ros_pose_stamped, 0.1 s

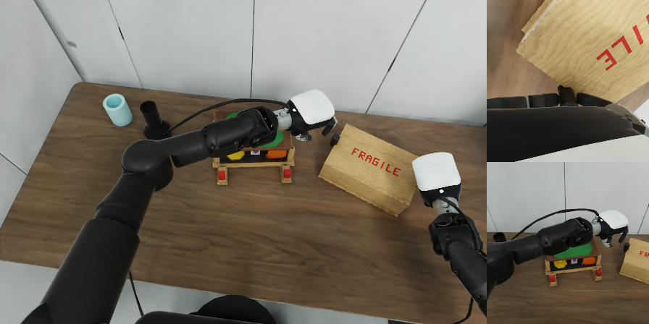R 461 -418 83, 25 -18 -95, 90 40 16, 20, tips -54 134 169, -51 171 165, -39 119 98, -57 126 97, -77 128 95. L 533 -137 129, -8 -27 -96, 39 -90 22, 28, tips 56 130 170, 52 179 163, 41 124 102, 57 127 101, 77 129 98. Camera 37 -9 846, 48 6 -88, 13 -99 0
right_pose: {position: {x: 0.4606, y: -0.4184, z: 0.0832}, orientation: {x: 0.547, y: 0.823, z: -0.006, w: 0.155}}
right_gripper: {position: 0.0201}
right_thumb: {thumb_x: -0.0544, thumb_y: 0.1336, thumb_z: 0.1685}
right_index: {index_x: -0.0514, index_y: 0.1707, index_z: 0.1645}
right_middle: {middle_x: -0.0394, middle_y: 0.1193, middle_z: 0.0981}
right_ring: {ring_x: -0.0566, ring_y: 0.1256, ring_z: 0.0973}
right_little: {little_x: -0.0766, little_y: 0.1279, little_z: 0.0946}
left_pose: {position: {x: 0.5330, y: -0.1374, z: 0.1290}, orientation: {x: 0.971, y: 0.190, z: -0.066, w: 0.126}}
left_gripper: {position: 0.0278}
left_thumb: {thumb_x: 0.0561, thumb_y: 0.1302, thumb_z: 0.1703}
left_index: {index_x: 0.0521, index_y: 0.1786, index_z: 0.1631}
left_middle: {middle_x: 0.0413, middle_y: 0.1241, middle_z: 0.1018}
left_ring: {ring_x: 0.0567, ring_y: 0.1266, ring_z: 0.1005}
left_little: {little_x: 0.0772, little_y: 0.1288, little_z: 0.0981}

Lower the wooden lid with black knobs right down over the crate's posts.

right_pose: {position: {x: 0.4555, y: -0.4105, z: 0.0843}, orientation: {x: 0.547, y: 0.823, z: 0.000, w: 0.156}}
right_gripper: {position: 0.0000}
right_thumb: {thumb_x: -0.0543, thumb_y: 0.1336, thumb_z: 0.1685}
right_index: {index_x: -0.0514, index_y: 0.1706, index_z: 0.1645}
left_pose: {position: {x: 0.5475, y: -0.1743, z: 0.1273}, orientation: {x: 0.979, y: 0.183, z: 0.009, w: 0.091}}
left_gripper: {position: 0.0363}
left_thumb: {thumb_x: 0.0560, thumb_y: 0.1306, thumb_z: 0.1702}
left_index: {index_x: 0.0520, index_y: 0.1783, index_z: 0.1630}
